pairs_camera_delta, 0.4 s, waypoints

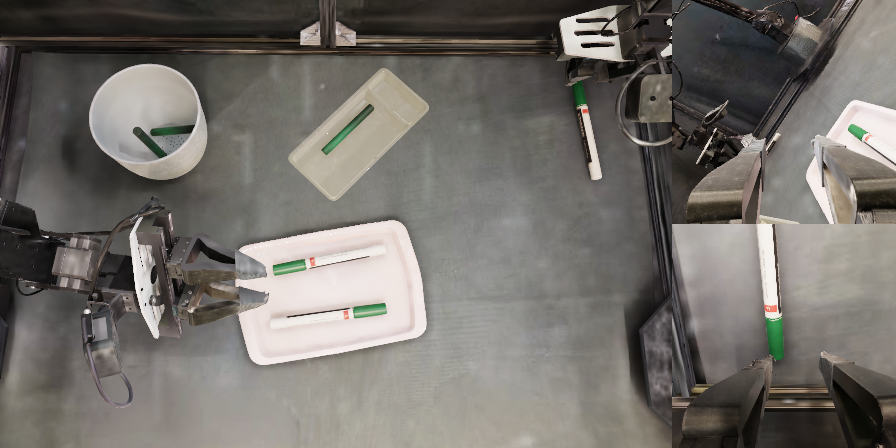R 312 -184 713, -2 25 97, -100 5 -3, 29. L -81 62 577, 99 14 -3, -9 76 65, 31. Camera 703, 1 -25 -97

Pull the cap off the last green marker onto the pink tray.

R: position x=+5 y=-6 z=+13 rotation rx=+0.0 ry=-1.1 rz=-4.3 grip=+1 | L: position x=+0 y=-1 z=+1 rotation rx=-0.2 ry=-0.1 rz=-0.2 grip=+1
